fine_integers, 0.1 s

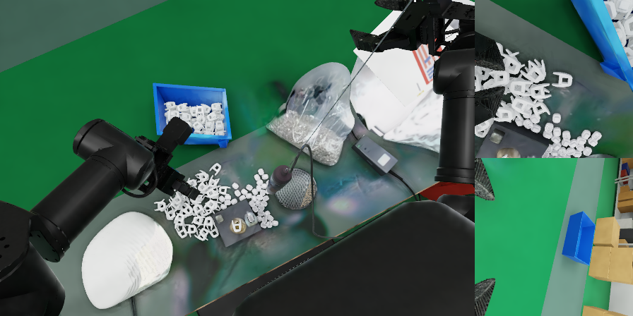R 496 -432 237, 76 32 -56, 39 -92 -1, 95. L 338 89 37, -25 -26 -93, -83 -44 34, 22. Camera 171 38 981, 20 -10 -98, -45 -89 0
49575,-43231,23706,-25664,-5073,-13610,9460,33807,8912,3668,23987,-14143,-1221,2222

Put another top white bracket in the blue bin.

49575,-43231,23706,-25664,-5073,-13610,9460,34413,8554,6884,24251,-14070,-764,1460
